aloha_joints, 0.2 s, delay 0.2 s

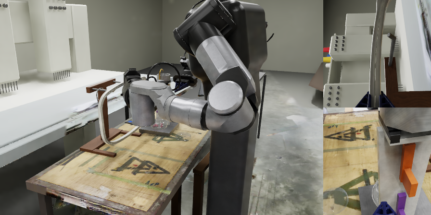R joints -34 -87 62 -101 12 -55 -33, 272 -159 171, 1 95 -31, 100 -1 1, 0. L joints 36 35 12 -135 -50 -38 92, 297 172 270, 69 -73 -1, -1 0 -100, 9. Camera -344 993 497, 49 -82 -30, -86 -52 0
[0.628, 0.605, 0.213, -2.358, -0.867, -0.666, 1.602, 0.09, -0.596, -1.522, 1.077, -1.769, 0.205, -0.962, -0.583, 0.00]

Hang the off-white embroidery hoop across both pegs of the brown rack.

[0.618, 0.600, 0.178, -2.382, -0.892, -0.631, 1.597, 0.00, -0.596, -1.522, 1.077, -1.769, 0.205, -0.962, -0.583, 0.00]
